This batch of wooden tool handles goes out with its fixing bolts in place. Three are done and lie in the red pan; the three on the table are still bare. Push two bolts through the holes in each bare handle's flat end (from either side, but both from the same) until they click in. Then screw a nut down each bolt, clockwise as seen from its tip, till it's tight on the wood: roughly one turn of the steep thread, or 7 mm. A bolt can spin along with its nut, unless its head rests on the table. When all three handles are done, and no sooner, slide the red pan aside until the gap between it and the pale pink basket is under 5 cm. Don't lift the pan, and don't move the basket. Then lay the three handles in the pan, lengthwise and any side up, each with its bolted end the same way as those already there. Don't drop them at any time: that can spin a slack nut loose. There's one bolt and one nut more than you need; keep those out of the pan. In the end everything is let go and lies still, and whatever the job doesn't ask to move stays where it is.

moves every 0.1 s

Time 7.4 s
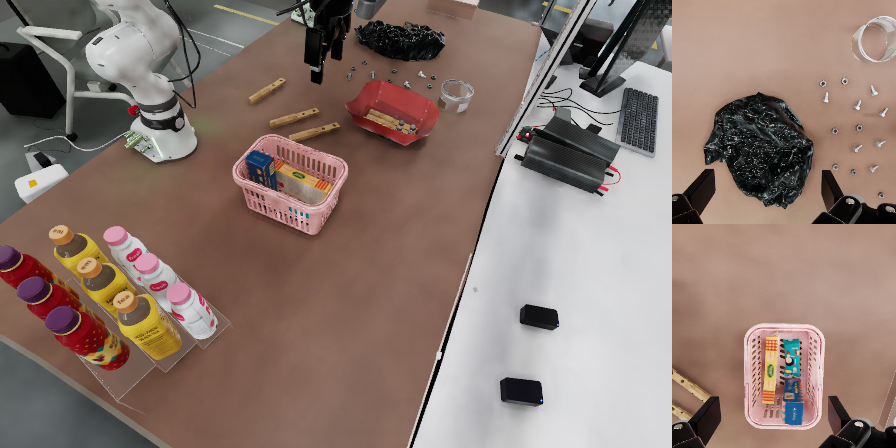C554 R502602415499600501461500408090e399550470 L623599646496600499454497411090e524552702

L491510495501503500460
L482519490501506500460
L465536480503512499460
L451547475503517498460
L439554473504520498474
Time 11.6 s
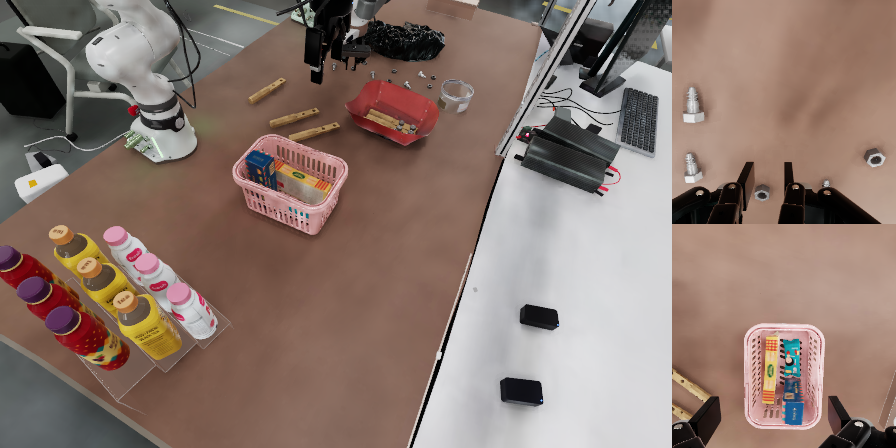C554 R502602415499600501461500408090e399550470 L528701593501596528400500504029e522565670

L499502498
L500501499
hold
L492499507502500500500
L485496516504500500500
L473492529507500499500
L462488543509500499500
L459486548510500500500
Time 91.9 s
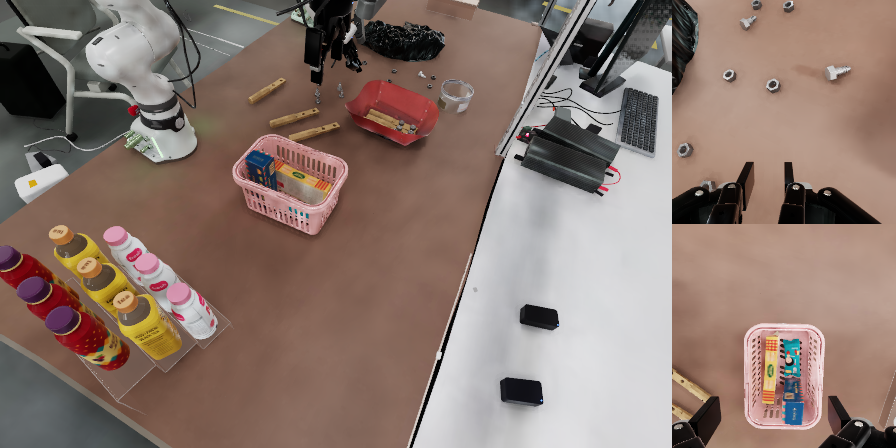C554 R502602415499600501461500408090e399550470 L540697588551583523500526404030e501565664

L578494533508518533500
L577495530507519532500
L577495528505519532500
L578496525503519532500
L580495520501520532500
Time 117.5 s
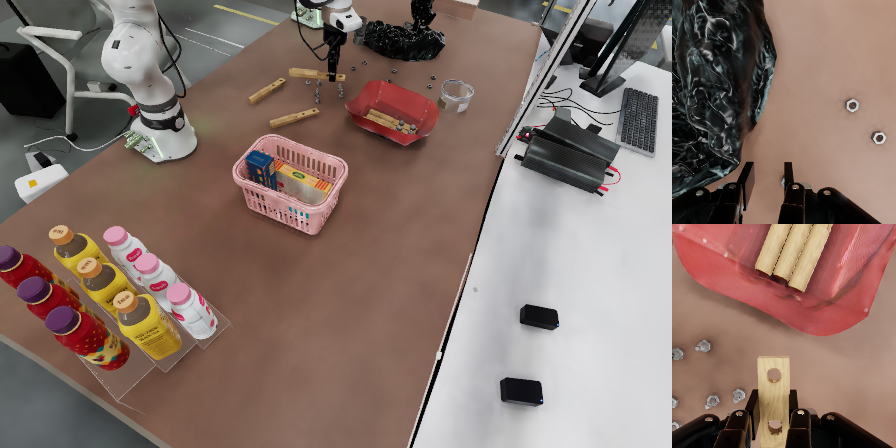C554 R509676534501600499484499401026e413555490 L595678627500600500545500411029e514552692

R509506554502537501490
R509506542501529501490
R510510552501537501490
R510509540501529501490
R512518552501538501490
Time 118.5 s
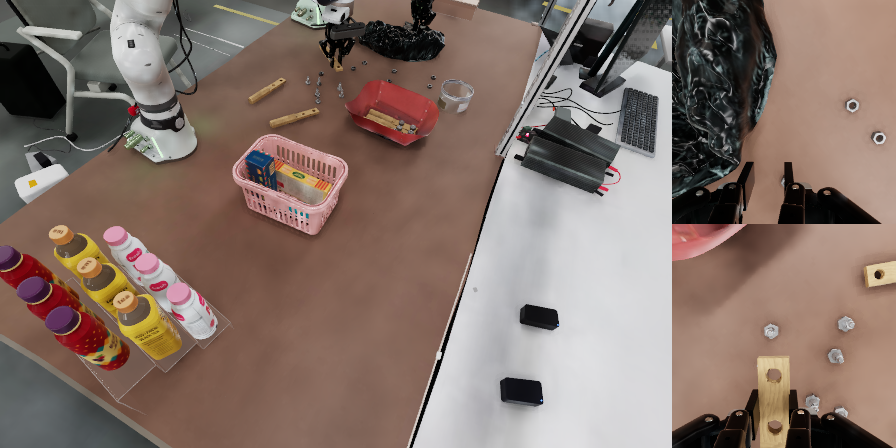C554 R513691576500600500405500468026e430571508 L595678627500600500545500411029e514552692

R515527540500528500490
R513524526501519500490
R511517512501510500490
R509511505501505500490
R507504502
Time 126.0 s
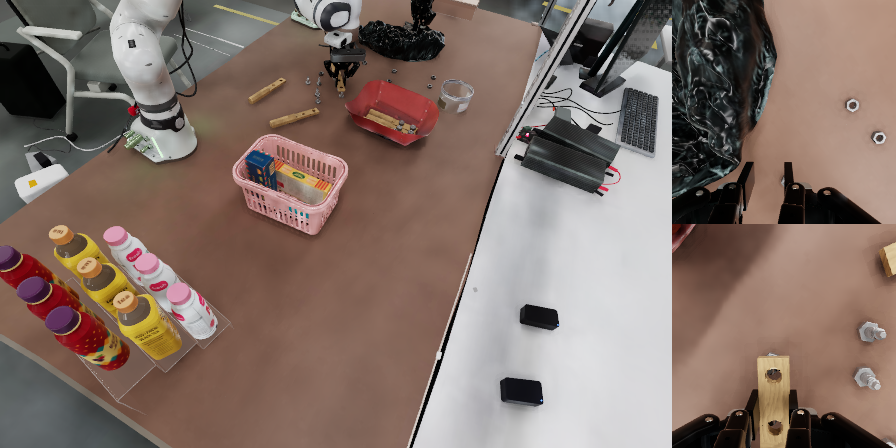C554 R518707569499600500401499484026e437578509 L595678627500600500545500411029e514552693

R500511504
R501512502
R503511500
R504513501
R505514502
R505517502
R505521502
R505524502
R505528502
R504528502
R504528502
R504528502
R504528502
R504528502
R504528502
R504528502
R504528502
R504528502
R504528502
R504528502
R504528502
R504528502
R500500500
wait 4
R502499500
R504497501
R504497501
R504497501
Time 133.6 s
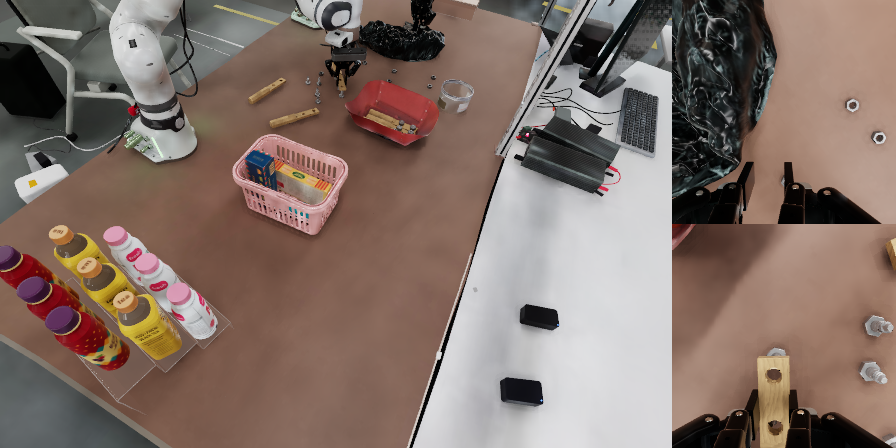C554 R519707571500600500401500484026e437579510 L595678627500600500545500411029e514552693

R496505494
R497506492
R499506492
R500507492
R501508495
R501508498
R500505500
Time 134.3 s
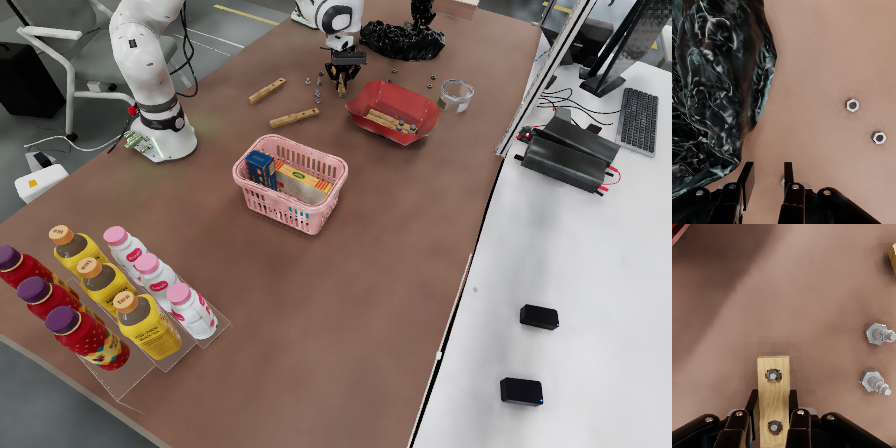C554 R519710569498600499401498485026e438580511 L595678627500600500545500411029e514552693

R499499503
R501494504
R502492505501499497490
R502492504501499497490
R503492504501500497490
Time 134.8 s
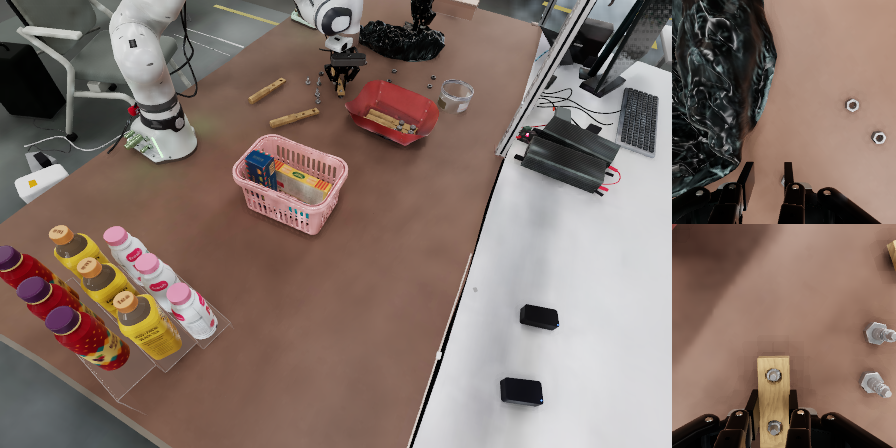C554 R518711569498600499401498485026e438580511 L595678627500600500545500411029e514552693

R503492503
R503492502
R503492502
R503492502
R503492502
R503492502
R502493501
R500493500
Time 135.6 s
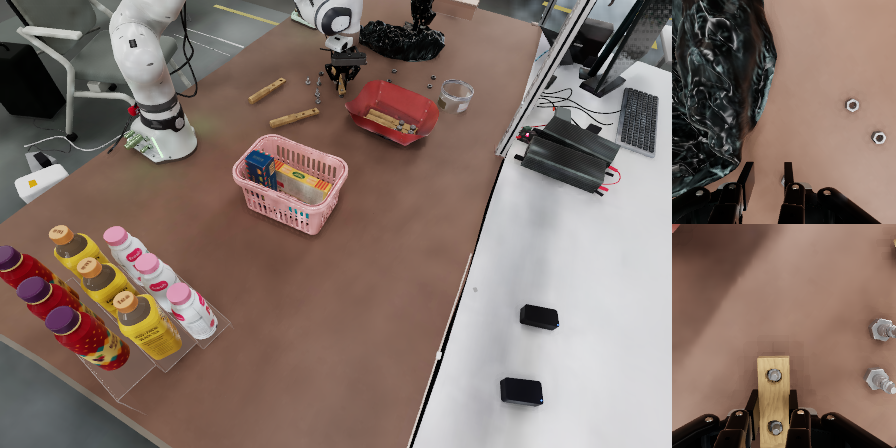C554 R519710570499600500401499484026e438580511 L595678627500600500545500411029e514552693

R499494499
R498494498
R498494498
R498494498
R498494498
R498494497
R498495497
R498496497
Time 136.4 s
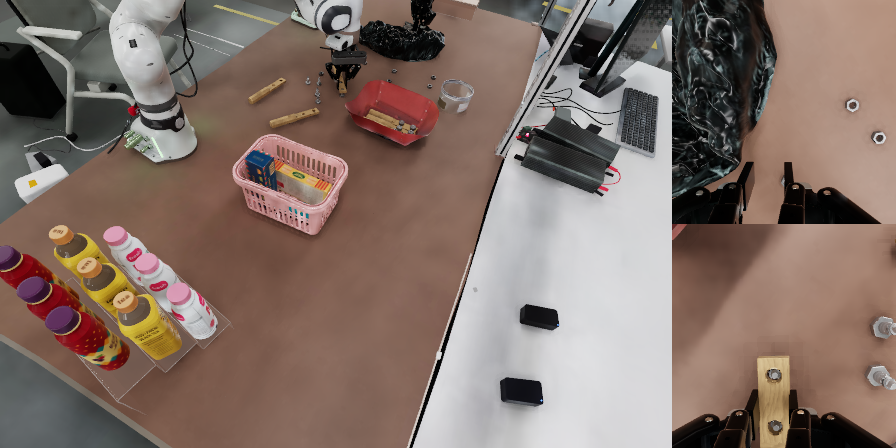C554 R520709570500600500401500484026e438580511 L595678627500600500545500411029e514552693

R497498496
R496499496
R496499496
R496499496
R496499496
R496499496
R496499496
R497499496
R498499497
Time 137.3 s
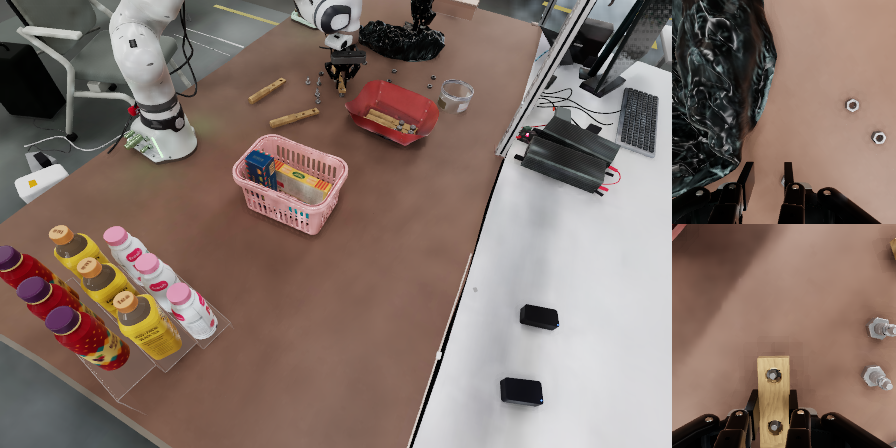C554 R519709570500600500401500485026e437579511 L595678627500600500545500411029e514552693

R499500498
hold
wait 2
R502501500
R502501500
hold
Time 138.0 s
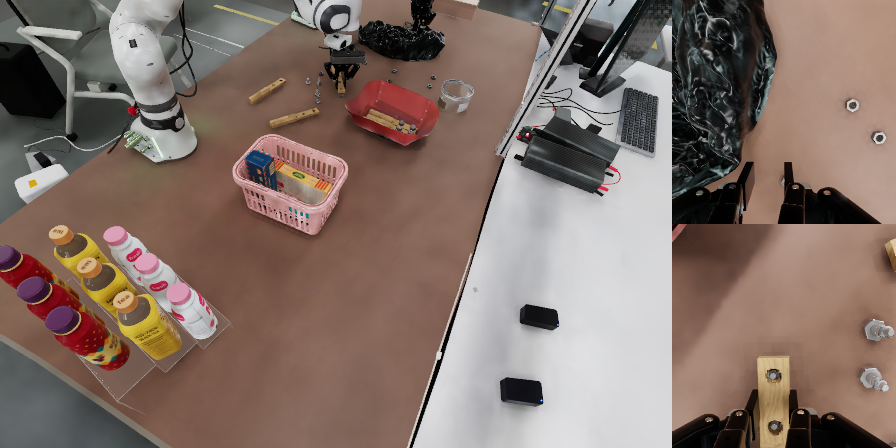C554 R518709569500600500401500485026e437579511 L595678627500600500545500411029e514552693

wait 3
R501509501497499500490
R501517501494499499490
R501519501491500499490
R501520503490500499490
R503517504490500500490
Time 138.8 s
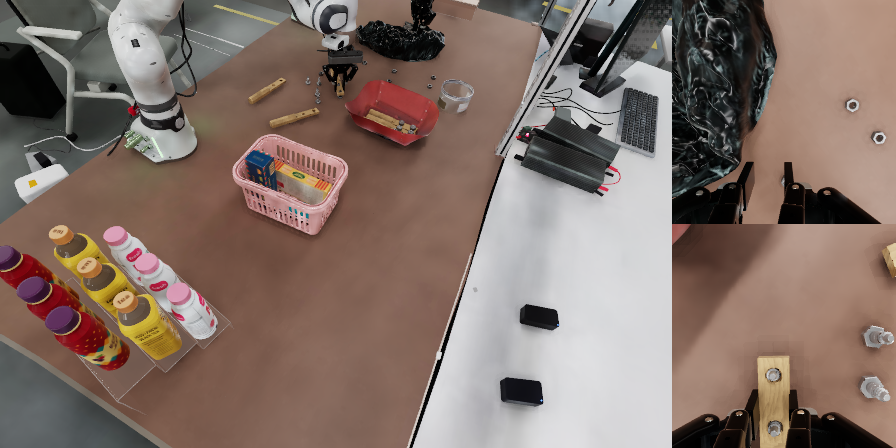C554 R518711568503600492401501484026e436580514 L595678627500600500545500411029e514552693

R505513505490500500490
R505513505490500500490
R505513505491500500490
R505513506493500501490
R505513506496500501490
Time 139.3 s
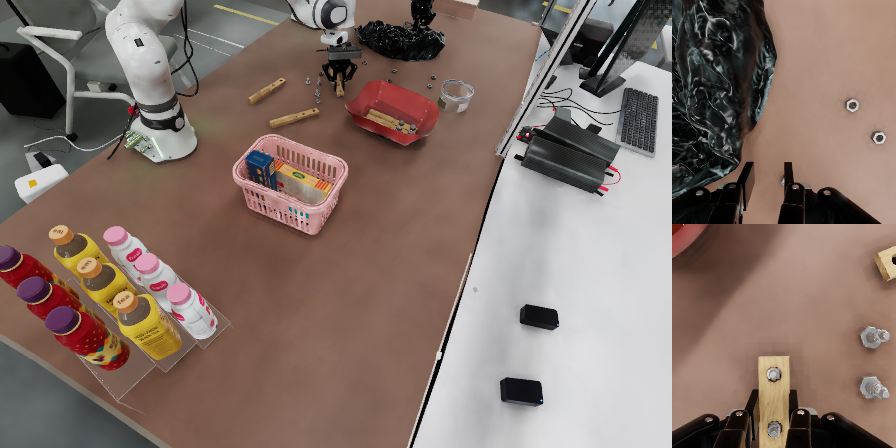C554 R517711568504598482401501485026e435582518 L595678627500600500545500411029e514552693

R506512505
R506512504
R505511504
R505511504
R505511504
R505511504
R505511504
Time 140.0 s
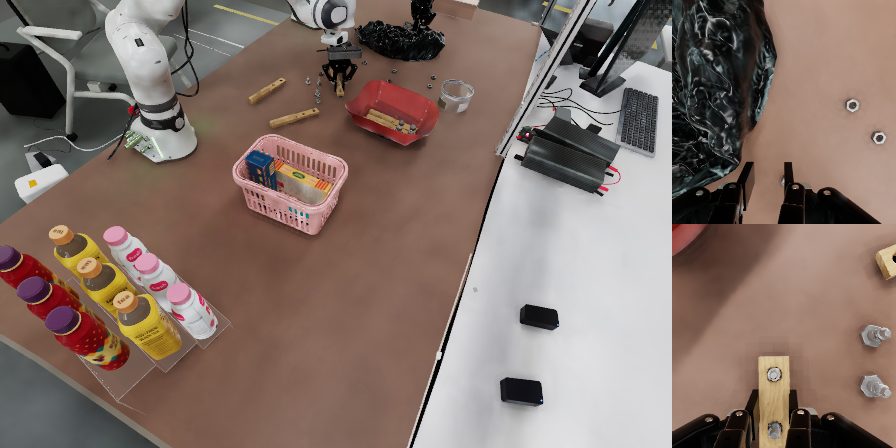C554 R518712569504598481401501485026e436583519 L595678627500600500545500411029e514552693

R505511504
R505509504
R504506503
R503506502
R502506501
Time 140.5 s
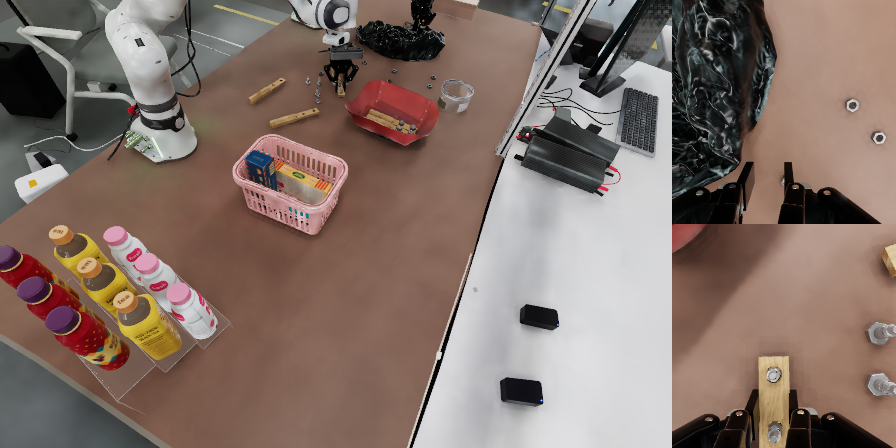C554 R519713569503598480401500485026e437585520 L595678627500600500545500411029e514552693

R501506501
R501505501
R501505501
R501506501
R501505501
R501506501
R501506501
R501506501
R501505501
R500502500501500500524
R500499500501500500524
R500499500501500500524
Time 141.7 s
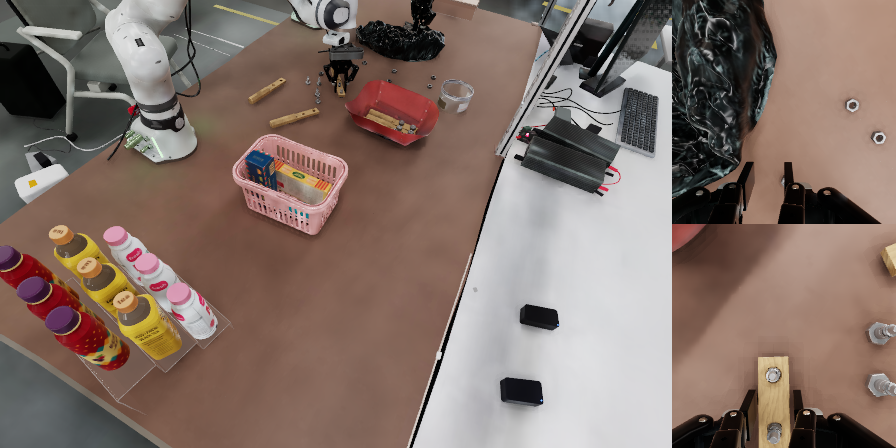C554 R518714569502598479401499485040e437586520 L595678627500600500545500411029e514552693

R500498500501500500516
R501481501
R502465501
R493450491502486502500
R483436479503473505500
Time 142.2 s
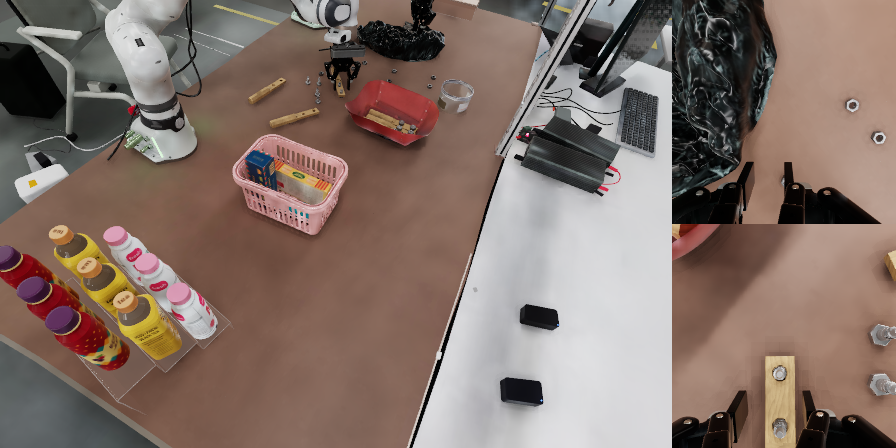C554 R520710570503598479402499480050e436584518 L595678627500600500545500411029e514552693

R468443463505453509500
R455455448506440512500
R447469438507433512500
R454480449506449508500
R453483450506449507500
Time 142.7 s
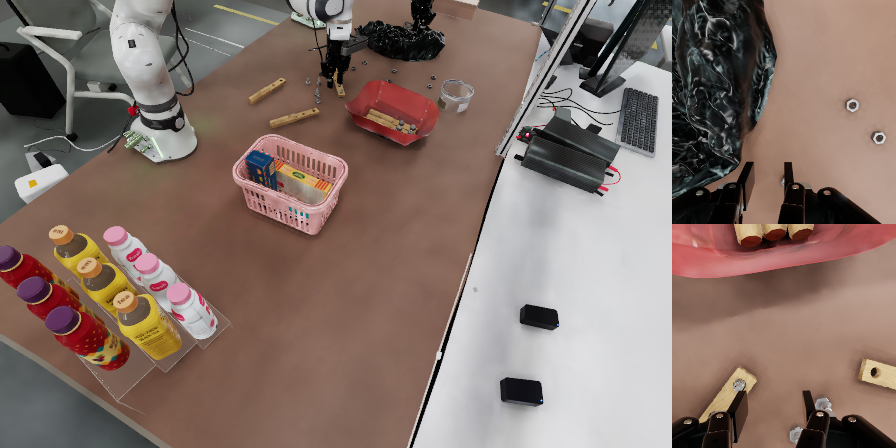C554 R511699556501599486436490424050e430569506 L595678627500600500545500411029e514552693

R462485466505463504500
R460484464506455504500
R467484472505465502500
R463483465506458503500
R467483469506466502500
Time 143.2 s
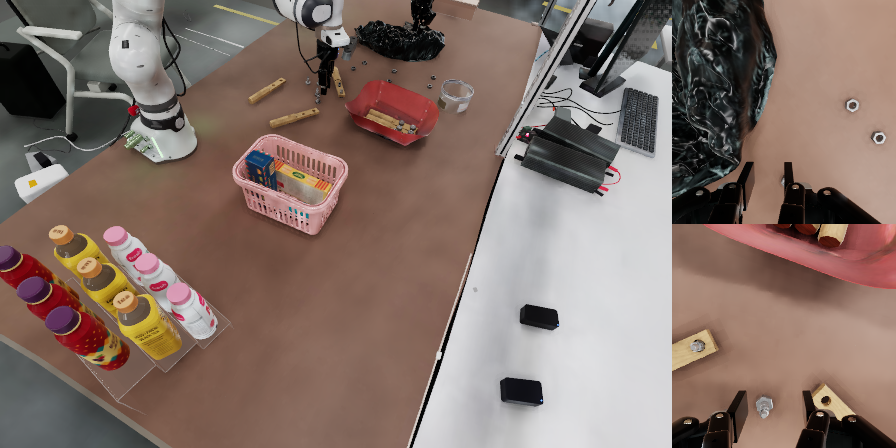C554 R503698546500600490481490402050e424562498 L595678627500600500545500411029e514552693

R463483464507459502500
R459482460508454502500
R464484466507463502500
R464487465506464500500
R465491466506464499500
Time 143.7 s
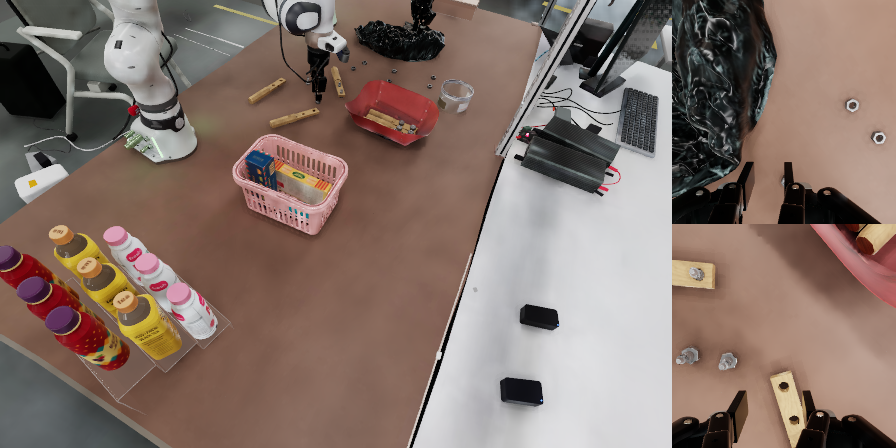C554 R495697535498600496531497405050e416557491 L595678627500600500545500411029e514552693

R469501474505471499500
R475509479504481498500
R481509486503490498500
R486506491502495498500
R490502494502497498500
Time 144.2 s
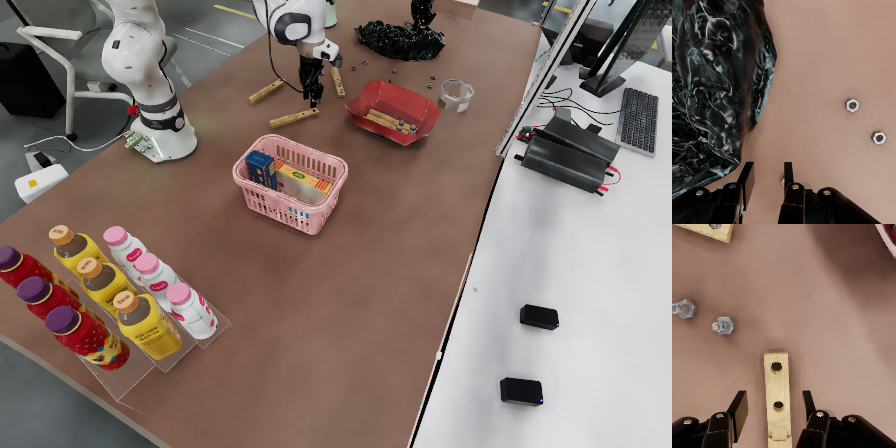C554 R490701531498600498549500413050e414555490 L595678627500600500545500411029e514552693

R493499494502498498500
R493498494502498498500
R493498494502498498500
R493498494502498498500
R493498494501498498500
R493497494501498498500
R493497494501498498500
R493497494501498498500
R493497494501498498500
R493497494501498498500
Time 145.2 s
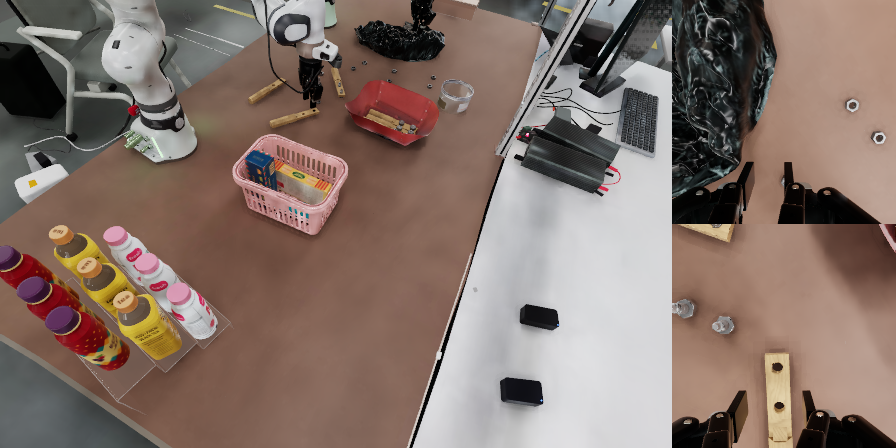C554 R489702531499600499549500413050e414555490 L595678627500600500545500411029e514552693

R493497494
R495495494
R496493495
R498492496
R498492497
R498492497
R498493497
R498493497
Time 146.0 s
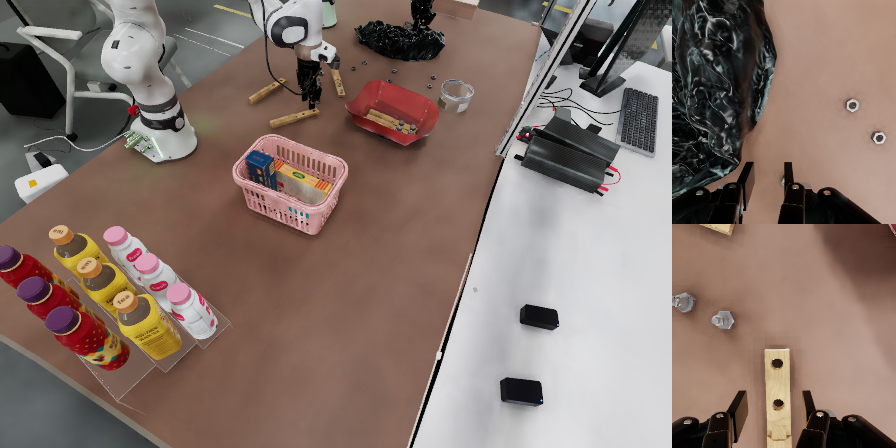C554 R488702530499600500550500413050e414555490 L595678627500600500545500411029e514552693

R498493497
R498494497
R498495498
R498495498
R498496498
R499496498
R499496498
R499495499
R499495499
R499495499
R499495499
R499496498
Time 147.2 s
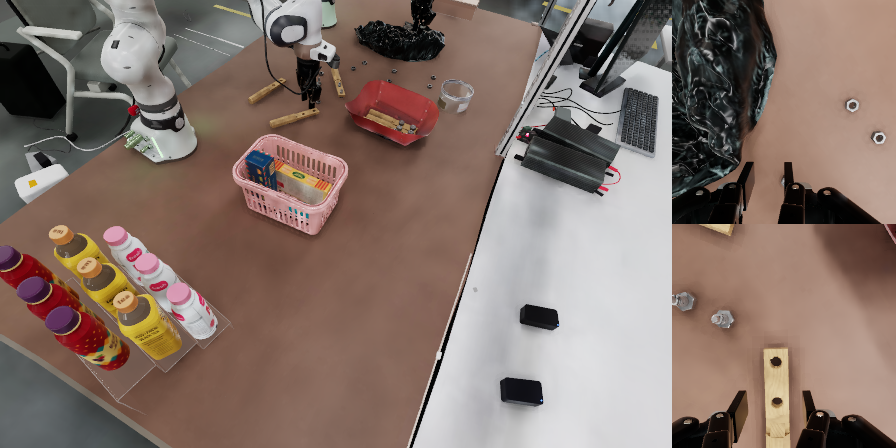C554 R488702529500600499550500414050e413554489 L595678627500600500545500411029e514552693

R498496498
R498497499
R498498500
R498499500
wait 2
R499508501501500501506
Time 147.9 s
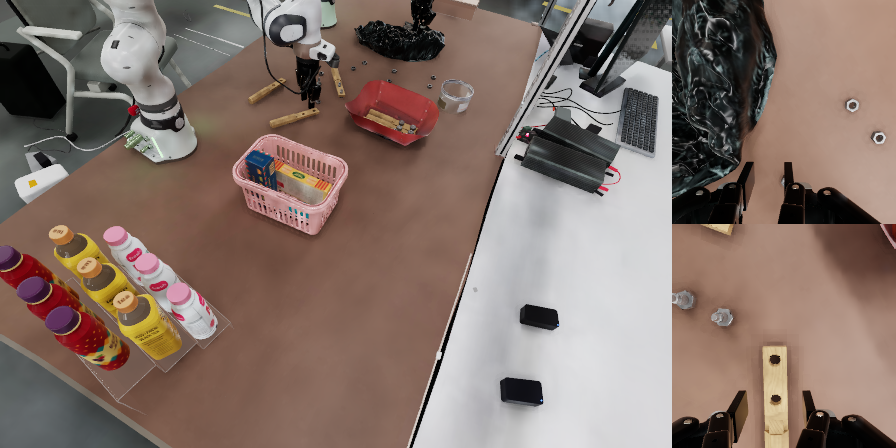C554 R488701529500600499551499414050e412554489 L595678627500600500545500411029e514552693

R500517502501500501506
R500527502502500501506
R501535503
R503537502
R504536502
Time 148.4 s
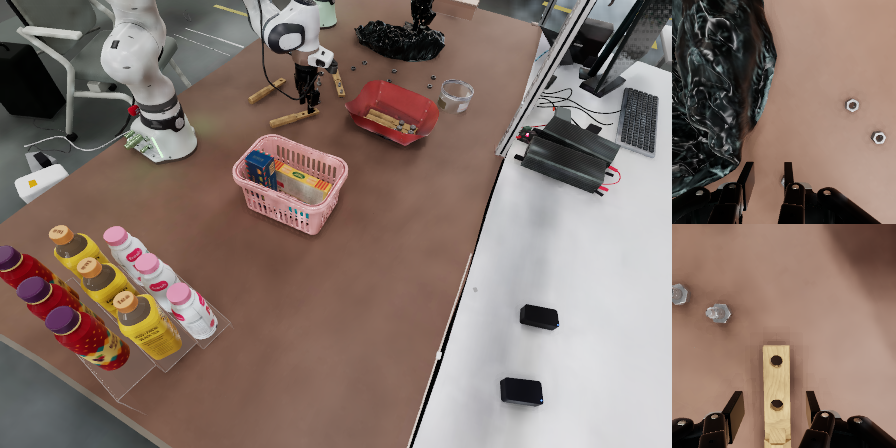C554 R487707529500600501551501414056e416556489 L595678627500600500545500411029e514552693

R504528503
R505519504
R506513505
R507509506
R507508505
R507508505
R507508505
R507508505
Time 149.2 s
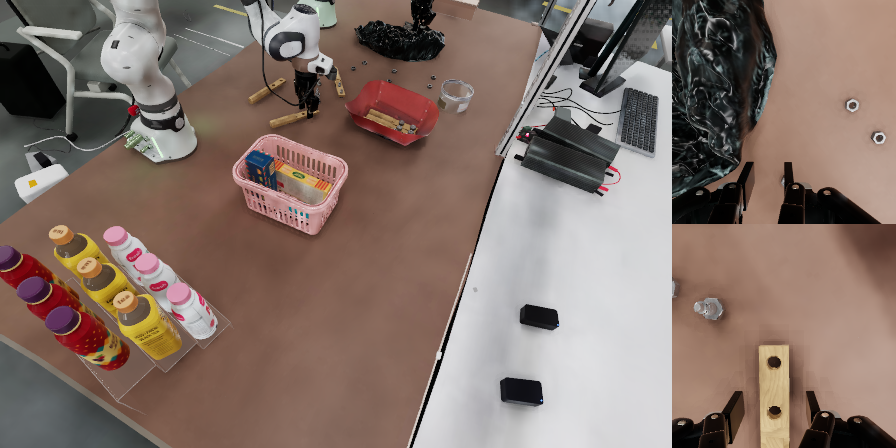C554 R487711528500600502552502414056e419558489 L595678627500600500545500411029e514552693

R507508505
R506508506
R504508505
R502506503
R502503501
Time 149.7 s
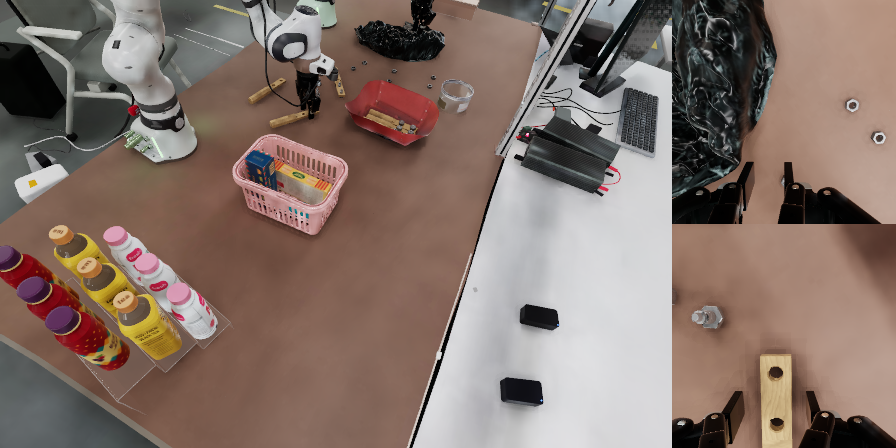C554 R488713530499600501551501414056e421559490 L595678627500600500545500411029e514552693

R501501500
hold
hold
hold
R501501500499500500460
R501501500499500500460
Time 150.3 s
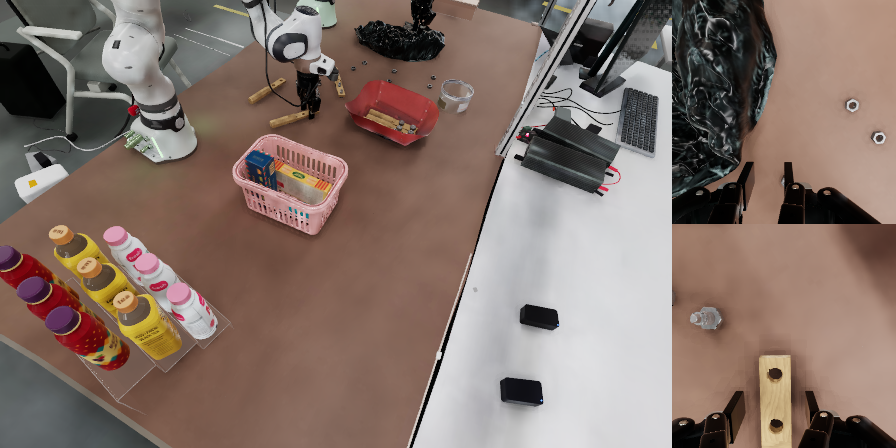C554 R488713530500600501551501414047e422559490 L595678627500600500545500411029e514552693

R500501500500500501460
R500501500500500501461
R500501500500500501474
R500501500500500501474
R500501500500500501474
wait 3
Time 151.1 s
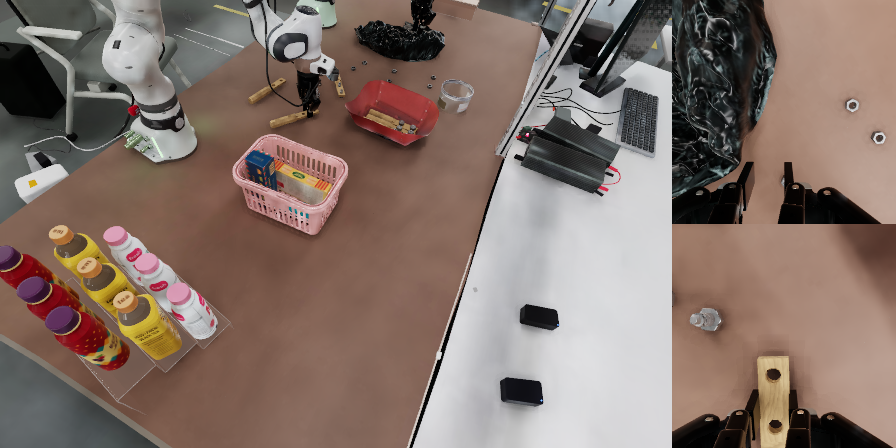C554 R488713530500600501551501414026e422559490 L595678627500600500545500411029e514552693

hold
R499486500
R500471500
R505454507500479500490
R510439512501459499490
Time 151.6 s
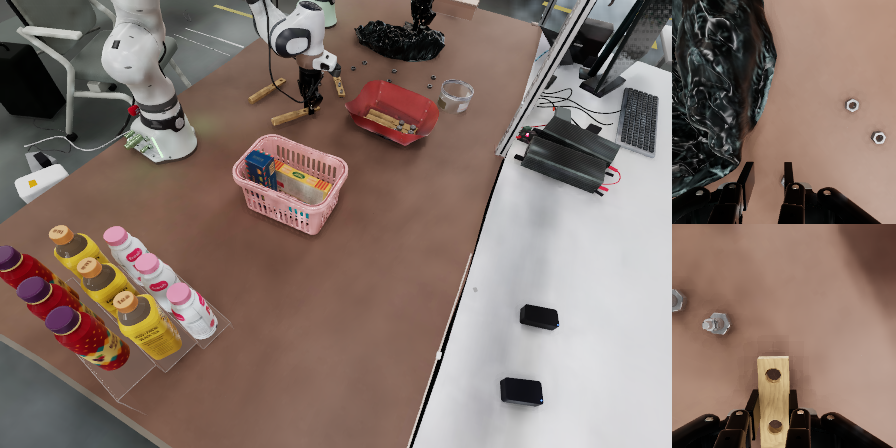C554 R490708532498600500559501419026e420558490 L595678627500600500545500411029e514552693

R514443516501442499490
R516455517501434499490
R514471516500437499490
R512484515501442500490
R509496511500454500490
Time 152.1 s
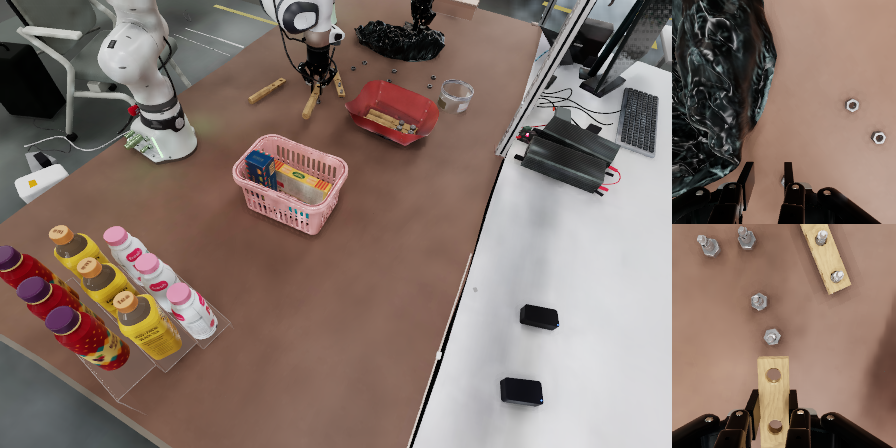C554 R496695539500600500598500482026e416556489 L595678627500600500545500411029e514552693

R509506508500463500490
R506512505500476500490
R504514502500486501490
R503510501501492500490
R504504500501495499490
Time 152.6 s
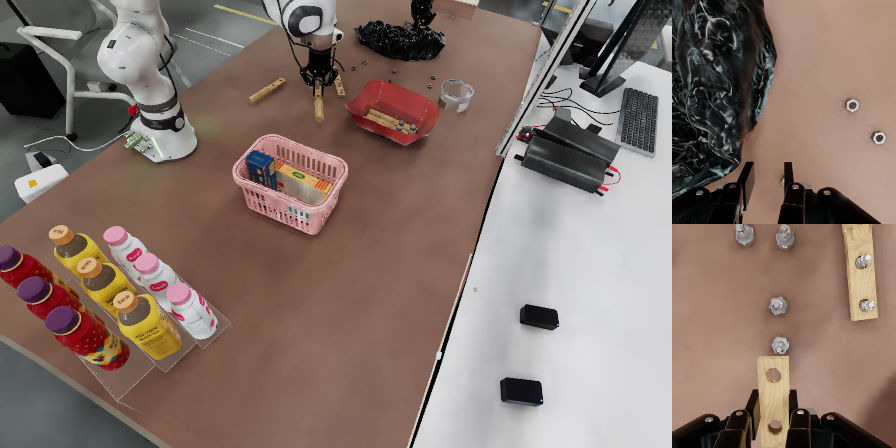C554 R497699541498600500600502506026e420558488 L595678627500600500545500411029e514552693

R504500499501496499490
R504497498501497498490
R504497498501497498490
R503497498500497498490
R503497499500497498490
R503497499500497499490
R503497499501497499490
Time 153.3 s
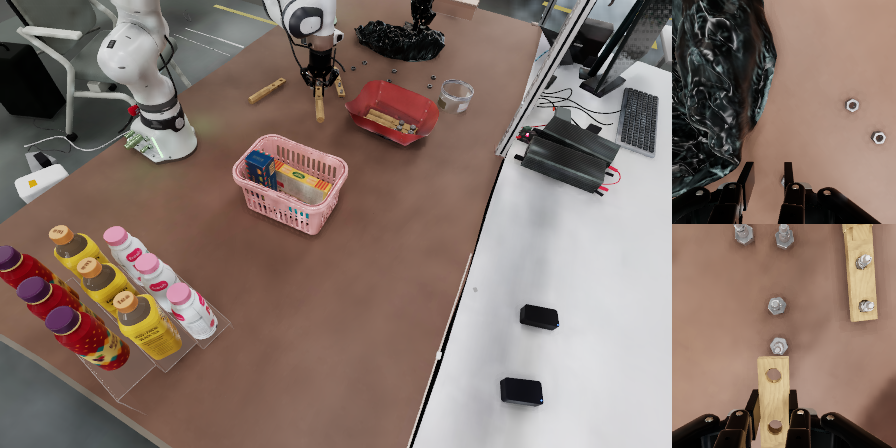C554 R497699541498600500600502506026e421559488 L595678627500600500545500411029e514552693

R502497499501497499490
R502498499501497499490
R502498499501497499490
R502498499
R502498499
R502498499
R501498499
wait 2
